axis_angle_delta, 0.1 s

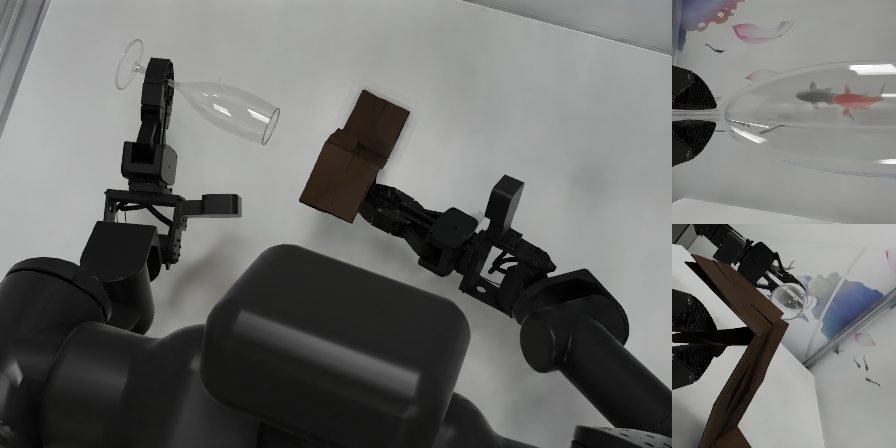R 308 23 138, 27 94 -20, 71 -34 -62, 9. L 391 334 195, 98 18 8, 9 -1 -100, 8. Camera 59 -5 1301, 17 5 -98, 27 -96 0

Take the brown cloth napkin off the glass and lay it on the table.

right position: -0.1 -1.6 -1.5; rotation: -0.05 0.63 -0.78 10.2; gripper: 0.0
left position: 0.1 -0.2 -1.2; rotation: -0.96 0.16 -0.25 4.5; gripper: 0.1
